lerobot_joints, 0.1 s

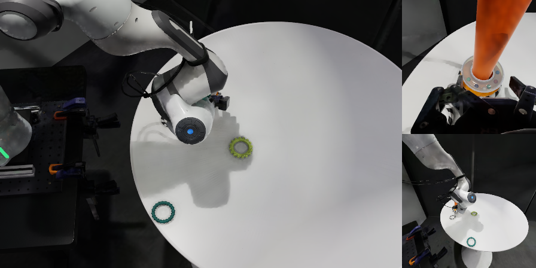R joints -9 32 1 -120 71 126 35, 564 78 58, 14 75 -65, 98 -19 1, 88. Camera 494 -744 1210, 4 51 -86, 100 -8 0
{"j1.pos": -9.0, "j2.pos": 31.8, "j3.pos": 1.4, "j4.pos": -120.4, "j5.pos": 71.3, "j6.pos": 126.1, "j7.pos": 35.2, "grip.pos": 100}

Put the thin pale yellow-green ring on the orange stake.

{"j1.pos": -13.2, "j2.pos": 31.5, "j3.pos": -2.0, "j4.pos": -117.9, "j5.pos": 64.9, "j6.pos": 119.6, "j7.pos": 36.3, "grip.pos": 100}
